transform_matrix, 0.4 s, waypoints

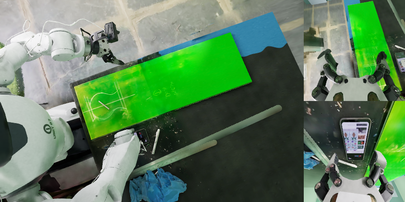R 348 -138 49, -1 0 -100, 1 100 0, 99. L 456 244 273, 81 -11 -58, -14 -99 0, 120. Camera 451 -128 1162, 5 13 -99, 94 -34 1
right matrix: -1.000 0.012 -0.007 0.348 0.012 1.000 0.003 -0.138 0.008 0.003 -1.000 0.049; gripper: 0.099
left matrix: 0.573 -0.137 0.808 0.456 -0.079 -0.991 -0.112 0.244 0.816 0.001 -0.578 0.273; gripper: 0.120

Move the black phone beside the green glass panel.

right matrix: -1.000 0.014 -0.003 0.349 0.014 1.000 0.008 -0.137 0.003 0.008 -1.000 0.090; gripper: 0.100
